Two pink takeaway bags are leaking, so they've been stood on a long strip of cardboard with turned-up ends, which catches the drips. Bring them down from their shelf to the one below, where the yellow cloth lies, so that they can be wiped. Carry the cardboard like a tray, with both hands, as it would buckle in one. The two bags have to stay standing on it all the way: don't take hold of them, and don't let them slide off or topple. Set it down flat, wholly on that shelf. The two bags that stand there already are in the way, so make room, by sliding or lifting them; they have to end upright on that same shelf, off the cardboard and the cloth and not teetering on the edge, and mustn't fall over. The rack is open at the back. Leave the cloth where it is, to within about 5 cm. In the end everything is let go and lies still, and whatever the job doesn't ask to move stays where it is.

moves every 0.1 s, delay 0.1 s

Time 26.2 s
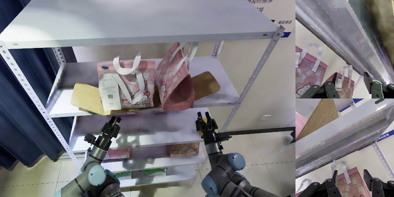C547 R577700411482465592587539531057 L460696400541464584562443445058

R510485484493491504495 L500486479499489494495
R509485484492491505495 L499487479499489494495
R509484484492492505495 L498488479499489494495
R508484484492492505490 L496488479499488494490
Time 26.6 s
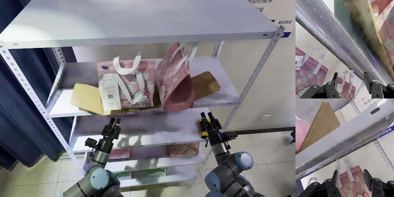C547 R580697408476470592583544536056 L459692395531463587563440452056

R508483484492493505500 L494488479499488493500
R508483484491493505500 L493488480499488493500
R507482485491494505500 L492488480499488493500
R507481485491494505500 L490487481499488493500
